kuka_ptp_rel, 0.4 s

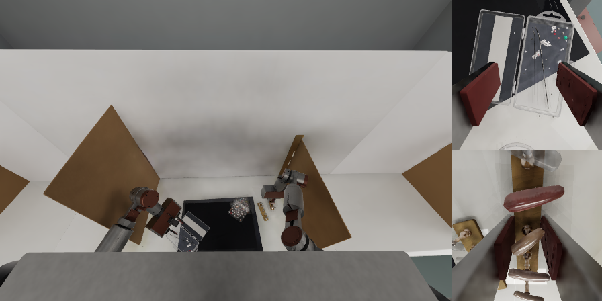R joints 123 -111 -42 -56 -39 71 -25, 467 -306 34, 0 0 -100, 3 -100 0, 21. L joints -82 -94 112 -105 -19 100 92, 287 228 108, -18 -39 -90, -90 44 -1, 50. Torso joints 252. Base. Camera 63 -3 970, 66 -1 -75, -1 -100 1

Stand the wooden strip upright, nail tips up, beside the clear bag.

R: PTP_REL {A1 -1.15, A2 4.03, A3 -6.60, A4 4.28, A5 5.08, A6 -0.02, A7 3.87}
R: GRIP(0.0)
L: GRIP(50.6)
